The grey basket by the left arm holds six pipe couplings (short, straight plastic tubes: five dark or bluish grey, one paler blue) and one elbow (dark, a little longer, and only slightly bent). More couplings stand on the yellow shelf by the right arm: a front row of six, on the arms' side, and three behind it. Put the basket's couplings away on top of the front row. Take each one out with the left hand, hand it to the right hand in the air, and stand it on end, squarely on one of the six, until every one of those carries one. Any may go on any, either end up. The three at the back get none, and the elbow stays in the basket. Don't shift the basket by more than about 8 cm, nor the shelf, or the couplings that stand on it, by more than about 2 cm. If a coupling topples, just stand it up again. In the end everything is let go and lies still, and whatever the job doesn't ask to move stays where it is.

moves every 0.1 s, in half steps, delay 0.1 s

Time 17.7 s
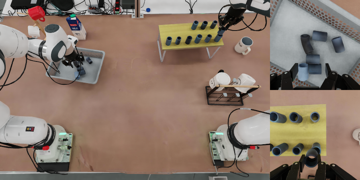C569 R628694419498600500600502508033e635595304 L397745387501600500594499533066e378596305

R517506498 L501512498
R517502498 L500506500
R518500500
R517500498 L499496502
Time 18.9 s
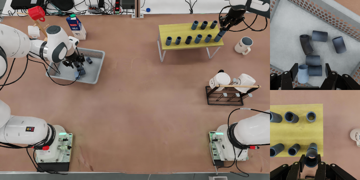C569 R631695419500600500600500508033e635595304 L397747387501600500595500533066e378597307

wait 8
L500504500497502500500
R497500500501500498490 L500512503497504500500
R497504500501500496490 L502530504
R496508499 L503548505497506500500
R496512499 L503564505
R497516497 L504576508
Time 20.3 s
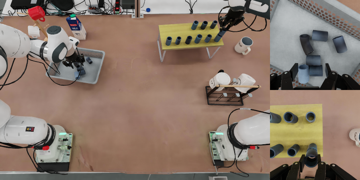C569 R631696419502600500600498508033e635595304 L397748386500600499595500531066e378597307

R498514499 L504574511
R500514500 L503568513
R502510501 L504554511
R500508503 L504542508
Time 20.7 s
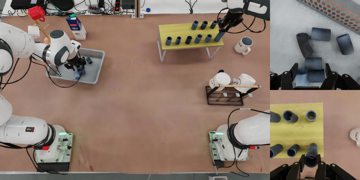C569 R630697419502600501600498508033e635595304 L397756385500600498595501530066e379600313

R500504503 L504530508
R500504503 L502522510
R500504503 L504518511
R500504503 L504518511
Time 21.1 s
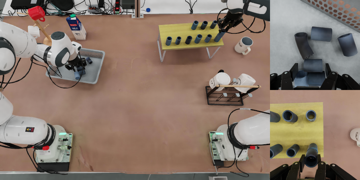C569 R630698418502600501600498508033e635595304 L397758385500600498595501530066e379602315

R500504503 L504518511
R500504503 L502518510
R500502503 L504518508
R500502503 L502516507
L502510504
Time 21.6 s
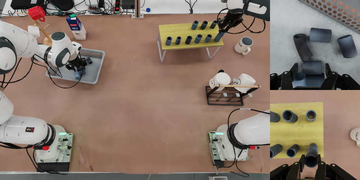C569 R630698418502600501600498508033e635595304 L397760386500600498595500530066e379603316

L500504503
hold
L498494499
L500494497
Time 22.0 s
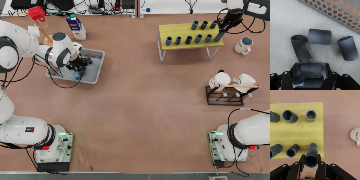C569 R630698418502600501600498508033e635595305 L398761387501600498595500530066e379604317

L500494497
L500494497
L500494497
L500494497
L500494497
L500494497
L498494496
L498496496
L498496496
L498498493
L498500493
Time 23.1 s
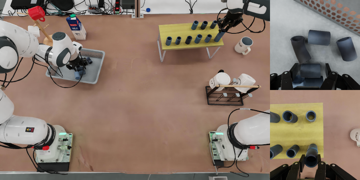C569 R630698419502600501600498508033e635595305 L398760387501600499595500530066e379603317

L498500493
L498500493
L498500496
hold
hold
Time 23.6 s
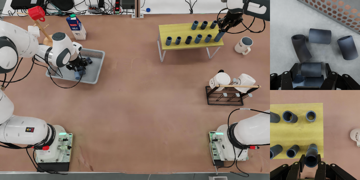C569 R630698419502600501600498508033e635595305 L398761387500600499595500530066e379603317

hold
hold
R500502500500500500517 L500500500500500500460
R500502500500500500517 L500500500500500500460
R500502500500500500517 L500500500500500500460
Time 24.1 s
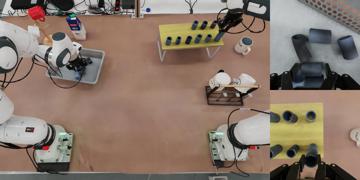C569 R630698419502600500600498508040e635595305 L398760387500600499595500530049e379603317

R500500500500500500510 L500500500500500500460
R499494502 L500500500500500500460
R499488502 L500500500500500500460
R500488500 L500500500500500500460
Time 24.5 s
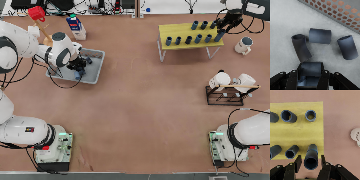C569 R630699419502600500600498508050e634596306 L398760387500600499595500530042e379603317

R500492497
R499494494
R501496493
R501496493
R501488493 L500490500
R501482493 L500480500
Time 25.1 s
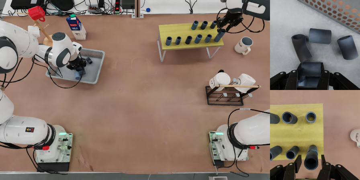C569 R630698420502600501600498508050e635596305 L398760387500600499595500530042e379603316

R499462492 L500450500
R499446492 L500424500
R495434491499496502500 L511390499501500496490
R491428492497496503500 L523368498501502490490
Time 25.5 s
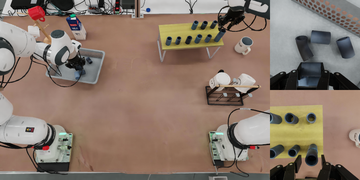C569 R630692420502600501600498508050e635595304 L397753388499600499595502530042e379599311

R472446490498486509500 L549362497501506477490
R453464487498478514500 L569366498502510470490
R420482483498466524500 L598384501502512460490
R395490480499458533500 L621402508503514453490
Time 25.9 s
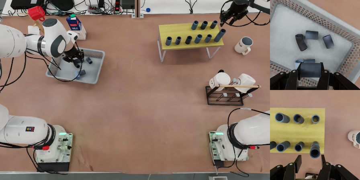C569 R626685419499600502599501516050e635594301 L405732388510600499595491529042e379593298

R364490472501448540511 L647410514505516447490
R345486467505444544511 L665410524505518444490
R325482460508440546523 L678406534506518443490
R311480454513440547513 L685400537509518442490
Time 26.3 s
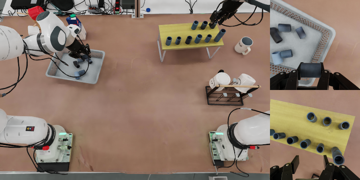C569 R605683416480598501589518541061e633593300 L428719388534594500592467522042e380591291

R304480454517440548515 L688398540509516442490
R300480455521442549500 L688396540510516441490
R300482458526444547500 L688398540512514442490
R302482460528446547500 L688402543513514441490
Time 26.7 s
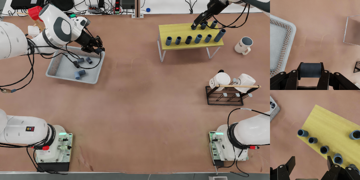C569 R579680411461592499570531565076e631593298 L451705390555584500583446515042e382591291

R303482461531448547500 L676414545512512442490
R305480462534450547500 L665424546512512442490
R310482466537452546500 L641438547511510449490
R311484470538456548500 L621448549510508454490
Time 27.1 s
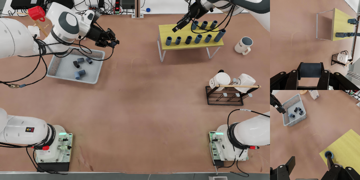C569 R545675403439579498538531587076e627593297 L477690392576565501565424505042e384592293

R326490477540458546500 L595460545508504462490
R337496483541462545500 L576468543506502468490
R359500491539468541500 L553480539505500475490
R373500496536474538500 L539488535504500483490
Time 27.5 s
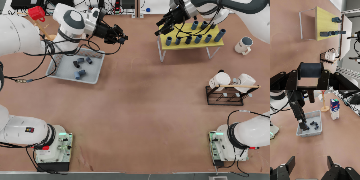C569 R523673398425566498514519597076e624594298 L487685393583556500556417502042e385593297

R387502502530480533500 L527492533504500485490
R394502508525484529500 L524494531503498487490
R402510512520490522500 L521496531503498487490
R405520517516494518500 L520496529502498488490
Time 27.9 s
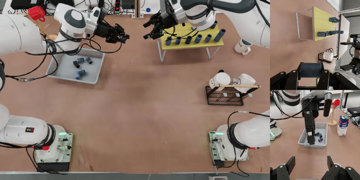C569 R506673394416555497499504600076e620596303 L488684394585553500553415501042e385594299

R412530518510498513500 L517500527502498491490
R418536520504500511500 L512502520501498493490
R428536521501502508500 L507502514
R434534523501504508500 L501500506
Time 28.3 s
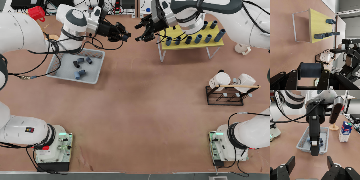C569 R496677394415552496496501600076e617600307 L491684397587549501549413501042e385595302

R445528522502504507500 L496498502
R454524521502504507500 L496496499
R466518519501504506500 L494496498
R475514518501504506500 L494498498
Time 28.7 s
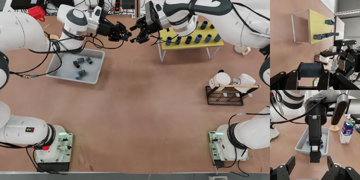C569 R490680394415552496496501600076e614602310 L491684398587549501549413501042e385596303

R480510517501504506500 L495498496
R483510517501504506500 L495498496
R484510516501504506500 L495498493
R484510516502504504500 L495498493
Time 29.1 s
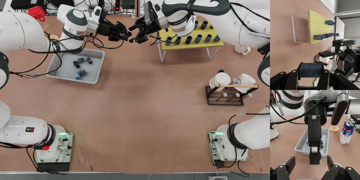C569 R489680395414551496496501600076e614603311 L491684398587549501549413501042e385596303

R487510513 L495498493
R491508511 L495500493
R495504506 L495502493
R501500506 L497504495
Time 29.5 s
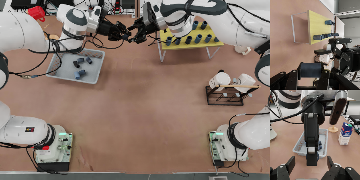C569 R487681396414550498498500600076e613604313 L491684398587549502549413500042e385595302

R503496503 L497504497
R506496499
R503496497
R504498495
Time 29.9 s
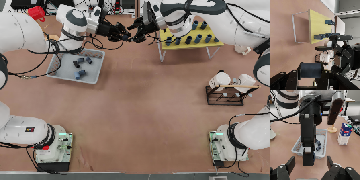C569 R487681397413550498498500600076e612605313 L491684397587550501550413500042e385595302

R504498495
R504498495
R504498495
R504498495
R504498495
R504498495
R504498495
R504500495
R504502495
R504502495
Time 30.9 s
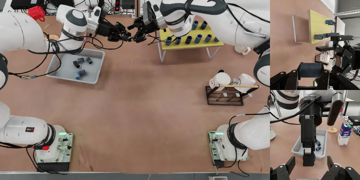C569 R487681397413550499498499600076e612604313 L491684397587549501549413500042e385595302

R504502495
R504502495
hold
hold
hold
